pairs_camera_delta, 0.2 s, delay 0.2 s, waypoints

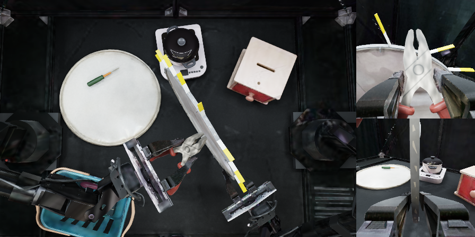R 137 144 701, -53 -82 22, 84 -53 4, 10. L 13 68 511, 86 -51 6, 50 82 -26, 34. Camera 857, 1 -9 -100

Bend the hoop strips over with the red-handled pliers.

R: position x=-1 y=+0 z=-1 rotation rx=-0.1 ry=-0.2 rz=-0.6 grip=-10 | L: position x=-15 y=-26 z=-2 rotation rx=-6.5 ry=+4.6 rz=+0.3 grip=-34
